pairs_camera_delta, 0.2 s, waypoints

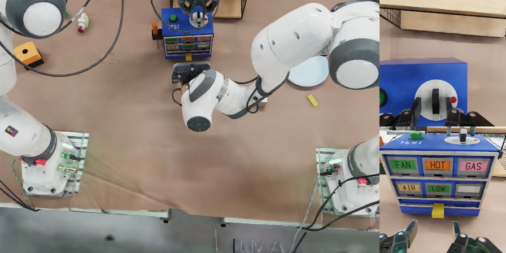R 1 -226 1139, -6 -64 76, 100 -7 2, 53. L 30 -393 1080, 0 33 94, 100 -5 2, 35. Camera 1061, 0 -34 -94

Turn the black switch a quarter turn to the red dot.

R: position x=+1 y=+0 z=+0 rotation rx=-0.1 ry=-0.1 rz=+0.3 grip=+1 | L: position x=+2 y=+0 z=+1 rotation rx=-0.5 ry=+0.1 rz=+0.2 grip=+1
